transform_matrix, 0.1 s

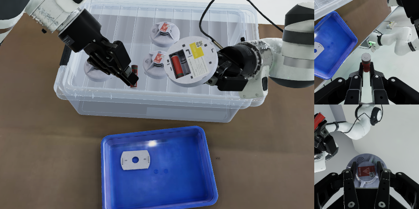R 338 -26 454, -55 71 45, -75 -65 11, 45. L 356 100 393, -30 -67 -68, -35 -59 73, 13. Camera 1 13 910, 50 4 -87, 7 -100 -1
right matrix: -0.369 -0.751 -0.548 0.338 0.276 -0.651 0.707 -0.026 -0.888 0.109 0.447 0.454; gripper: 0.045
left matrix: 0.888 -0.352 -0.296 0.356 -0.456 -0.585 -0.671 0.100 0.063 0.730 -0.680 0.393; gripper: 0.013

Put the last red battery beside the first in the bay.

right matrix: -0.368 -0.751 -0.548 0.338 0.276 -0.651 0.707 -0.026 -0.888 0.109 0.447 0.453; gripper: 0.005
left matrix: 0.900 -0.273 -0.339 0.321 -0.433 -0.643 -0.632 0.126 -0.045 0.716 -0.697 0.405; gripper: 0.000
